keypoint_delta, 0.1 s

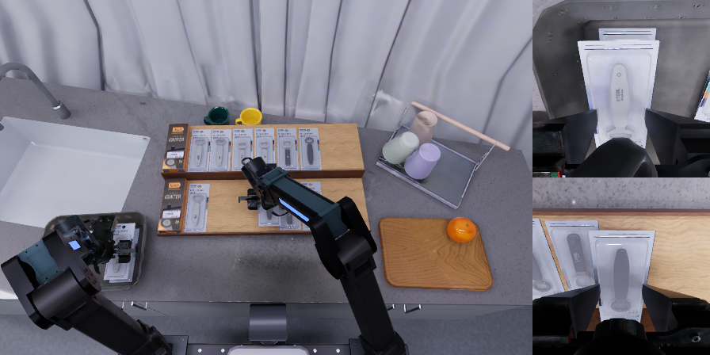R -1 934 412, -1 96 26, -100 0 -1, 52. L -439 954 266, -1 97 26, -100 -1 -4, 49. Camera 1035, -1 88 47, 100 1 0

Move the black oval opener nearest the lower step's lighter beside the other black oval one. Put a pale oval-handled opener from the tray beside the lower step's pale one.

R539500501459501499541501500 L522474511542501502458500499
